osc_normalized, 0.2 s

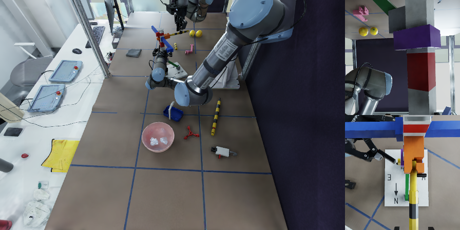R 364 -92 360, 8 5 -100, 50 -86 0, 40. L 475 -5 286, -5 -100 0, 100 -5 -1, 57. Camera 360 1117 1016, 3 -58 -82, -100 -4 -2

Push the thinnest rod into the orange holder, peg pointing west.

[-0.041, -0.025, -0.007, 0.080, -0.138, 0.000, 0.07, 0.000, 0.000, 0.000, 0.000, 0.000, 0.000, -0.31]
